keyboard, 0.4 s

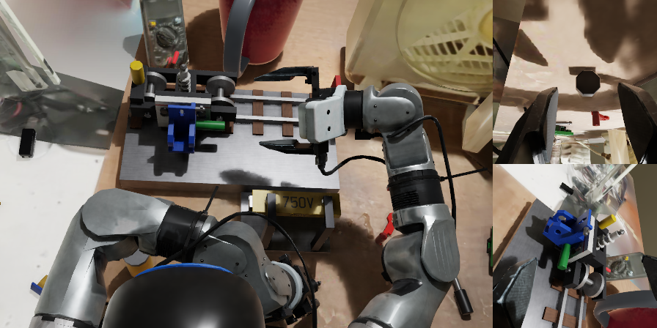R 73 540 365, -92 36 15, -14 -67 73, 81. L 146 689 166, 49 84 22, -39 -1 92, 42. Camera 716, 8 88 47, 100 -9 0

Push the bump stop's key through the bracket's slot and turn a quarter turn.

L> d5 f9 w2 x1
